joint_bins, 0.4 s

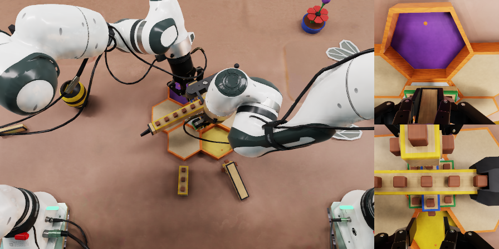R joints 56 12 3 -133 -12 153 43, 279 -46 105, 14 7 -99, 47 -88 1, 45. L joints -32 41 -13 -93 -22 121 -58, 393 15 67, -43 -25 -87, 49 -87 0, 31. Camera -89 19 1042, 36 1 -93, 0 -100 -2

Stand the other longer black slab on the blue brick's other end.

123 131 137 135 165 92 104 203 128 128 128 128 128 128 128 1
